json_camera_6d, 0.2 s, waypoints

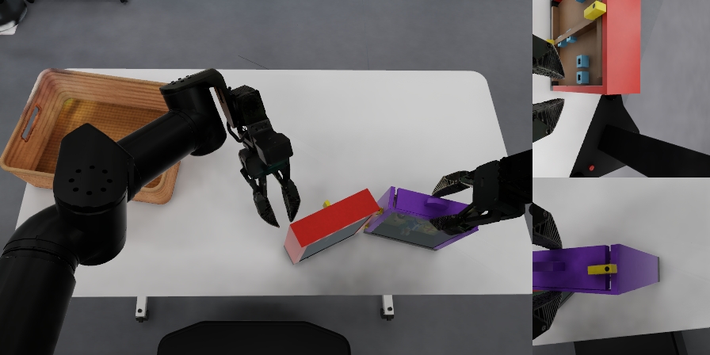R 318 59 733, -35 28 89, -26 89 -38, 47. L 34 85 781, 29 87 40, -91 38 -18, 24. Camera 872, 2 -39 -92
{"right": {"position": [0.318, 0.059, 0.733], "rotation": [0.900, 0.365, 0.240, -0.259, 0.888, -0.381], "gripper": 0.047}, "left": {"position": [0.034, 0.085, 0.781], "rotation": [0.314, 0.310, -0.898, -0.905, 0.383, -0.184], "gripper": 0.024}}

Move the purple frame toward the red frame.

{"right": {"position": [0.319, 0.061, 0.736], "rotation": [0.900, 0.366, 0.237, -0.260, 0.886, -0.383], "gripper": 0.002}, "left": {"position": [0.034, 0.085, 0.781], "rotation": [0.313, 0.310, -0.898, -0.905, 0.384, -0.183], "gripper": 0.025}}
